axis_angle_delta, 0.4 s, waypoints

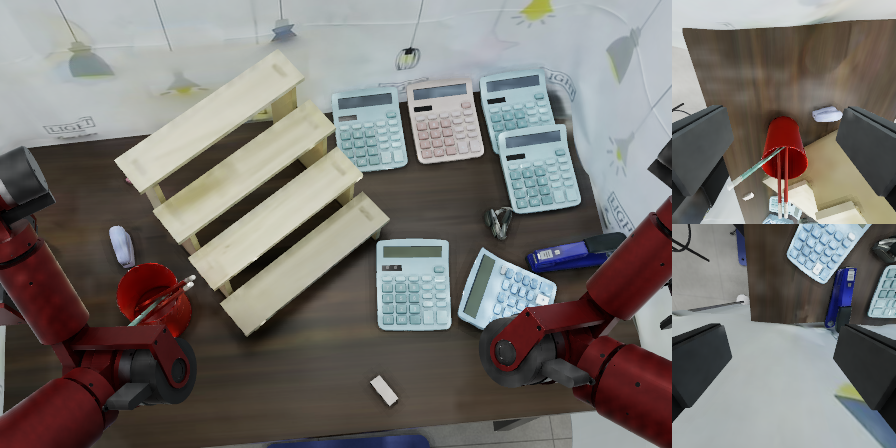R 303 -429 252, -7 -2 -100, 99 9 -7, 78. L 379 441 212, -1 1 -100, 100 2 -1, 78. Camera 60 31 1222, 35 -2 -93, -6 -100 0

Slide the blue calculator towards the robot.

right position: 0.9 0.5 -1.5; rotation: -0.16 -0.03 0.99 5.9
